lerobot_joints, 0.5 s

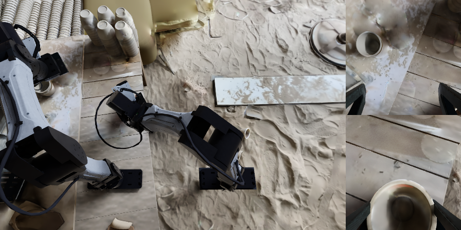R joints 59 112 67 -8 18 22, 290 168 532, 55 33 -76, 51 -86 0, 67. L joints 30 94 90 -62 1 2, 332 401 693, 36 19 -91, 47 -88 1, 89. Camera -4 -2 1294, 30 0 -95, -1 -100 0
{"right_j1.pos": 58.7, "right_j2.pos": 111.8, "right_j3.pos": 66.9, "right_j4.pos": -8.4, "right_j5.pos": 17.7, "right_j6.pos": 22.4, "right_grip.pos": 68, "left_j1.pos": 30.1, "left_j2.pos": 93.6, "left_j3.pos": 90.0, "left_j4.pos": -62.3, "left_j5.pos": 1.1, "left_j6.pos": 1.9, "left_grip.pos": 91}

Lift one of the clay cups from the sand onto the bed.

{"right_j1.pos": 58.9, "right_j2.pos": 111.7, "right_j3.pos": 67.1, "right_j4.pos": -8.8, "right_j5.pos": 17.2, "right_j6.pos": 22.5, "right_grip.pos": 95, "left_j1.pos": 30.1, "left_j2.pos": 93.6, "left_j3.pos": 90.0, "left_j4.pos": -62.3, "left_j5.pos": 1.1, "left_j6.pos": 1.9, "left_grip.pos": 90}
